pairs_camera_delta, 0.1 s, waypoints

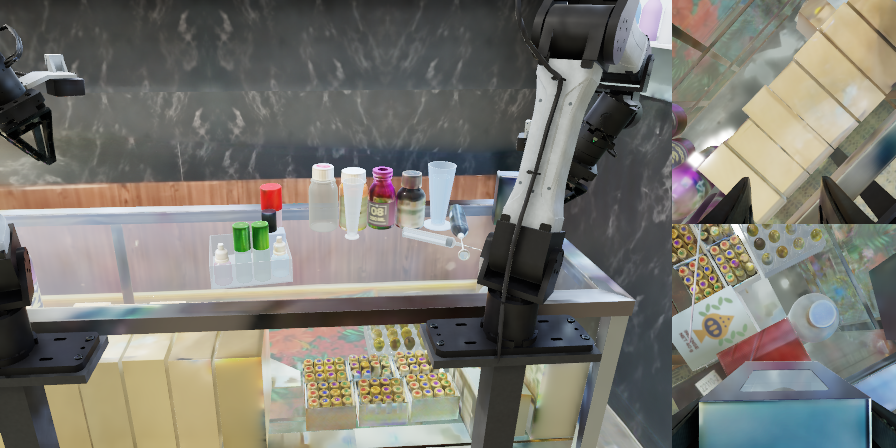R 363 -42 919, -40 77 49, 38 -35 86, 65. L -428 -104 779, 24 75 61, 74 27 -62, 33. Camera 409, 0 -92 -39

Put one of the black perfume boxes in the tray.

R: rotation rx=+0.2 ry=+0.1 rz=-0.2 grip=-6 | L: position x=-1 y=+0 z=+0 rotation rx=+0.2 ry=+0.2 rz=+0.5 grip=-1
